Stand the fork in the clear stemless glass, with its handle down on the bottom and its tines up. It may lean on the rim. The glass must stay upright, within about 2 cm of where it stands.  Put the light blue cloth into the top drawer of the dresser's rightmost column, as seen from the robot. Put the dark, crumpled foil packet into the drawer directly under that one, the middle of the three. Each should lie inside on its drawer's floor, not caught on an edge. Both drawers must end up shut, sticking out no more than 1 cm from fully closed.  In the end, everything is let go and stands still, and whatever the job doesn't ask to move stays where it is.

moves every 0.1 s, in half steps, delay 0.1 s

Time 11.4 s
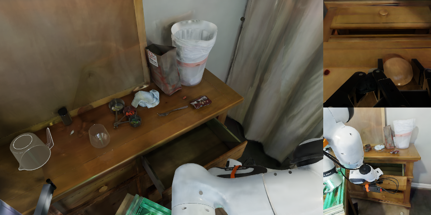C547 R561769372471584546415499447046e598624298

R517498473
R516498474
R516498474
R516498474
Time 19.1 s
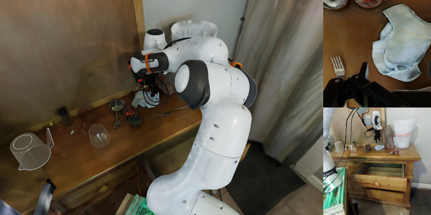C547 R483698460487599506464489593087e536594351

R484508541497518500500e476528529
R487506534498516499500
R488506529498514499500
R488504524497514500500
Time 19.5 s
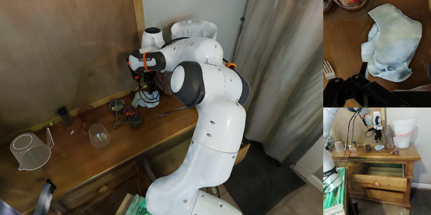C547 R481698465488599507469489594087e533597354

R489504525497514500500
R491504524497514500500
R493506520497512500500
R496506515497510500500
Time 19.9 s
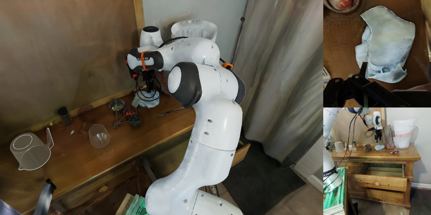C547 R479698467488599508472489595087e532599356

R498506509497508500500
R501506506497508500500
R501506506497508500500
R499504504497506500500
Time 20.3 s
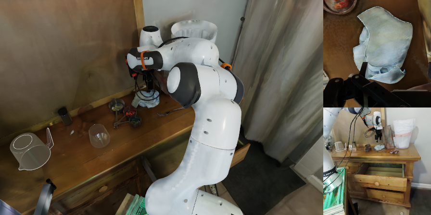C547 R479698468488599508474489596087e531600357

R497504503
hold
hold
hold
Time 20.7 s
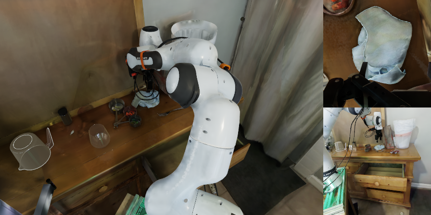C547 R479699469488599507476490597087e531601358

hold
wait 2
R494528501
R487556503500496500500
R487556503
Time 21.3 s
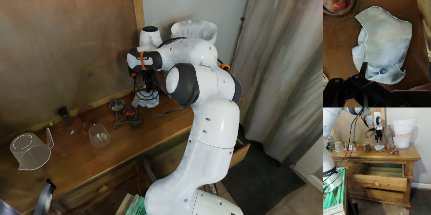C547 R479700469488599506476491597087e531602358

R487564510
R489560517506496499500
R495544519507496501500
R495542519508498499500
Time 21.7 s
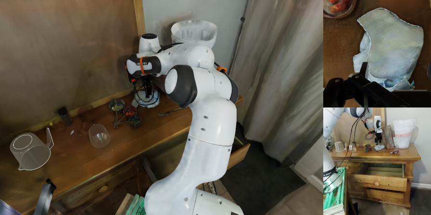C547 R477709467488599504475493597087e530605361

R497538519508498499500
R497536519508498499500
R496526517508498499500
R496522517508498499500
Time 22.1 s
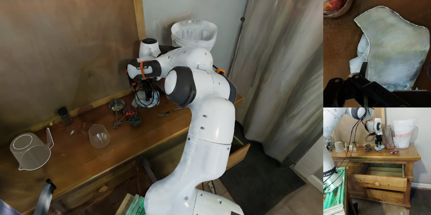C547 R477715468488599504474493596087e530608363

R497520516507498498500
R497520516507500498500
R497522516508500499500
R497524516508500499500
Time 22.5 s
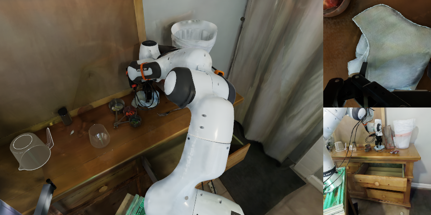C547 R477717468488599504474493596087e530609364

R497524516507498501500
R497518513507498501500
R496510515508498499500
R498506514508498499500
